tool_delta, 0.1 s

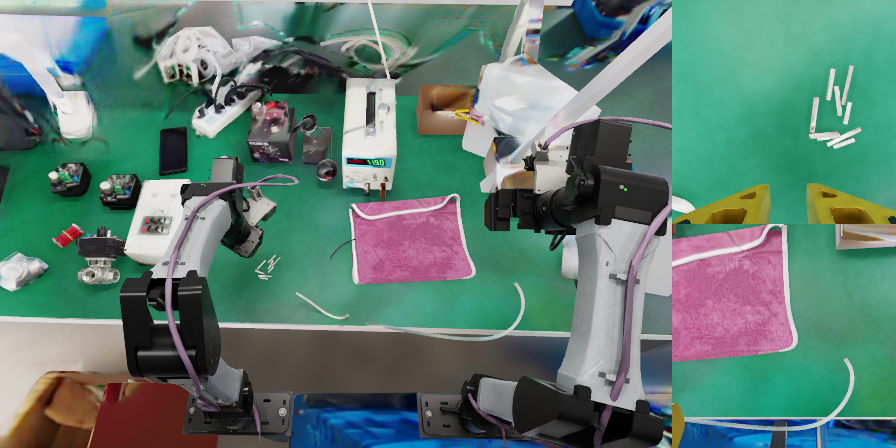R 315 580 359, 0 89 46, 100 1 -2, 94. L -198 781 410, 1 98 18, 86 8 -51, 16. Camera 887, 0 86 51, 100 0 0

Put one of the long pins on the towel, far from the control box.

L502502524499497507499
